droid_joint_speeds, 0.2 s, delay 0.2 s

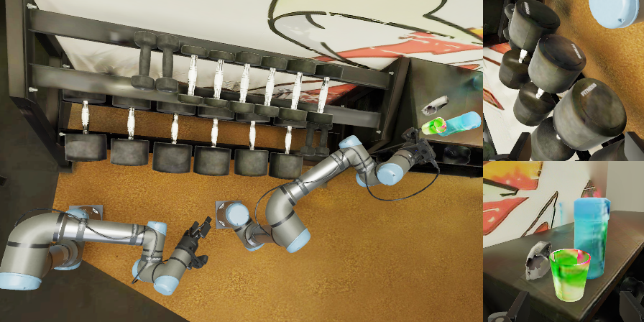R joints -146 -99 -60 -32 89 0, 279 -1053 837, 52 -84 -16, -85 -52 0, 82. L joints 170 -88 -103 -40 143 62, -18 -173 505, 69 -52 -49, -22 50 -84, 84. Camera 8 -8 1757, 18 -26 -95, -4 -97 26

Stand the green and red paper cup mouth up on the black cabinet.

[0.00, -0.01, 0.01, 0.00, 0.00, 0.00, 0.07, 0.00, 0.00, 0.00, 0.00, 0.00, 0.00, 0.04]
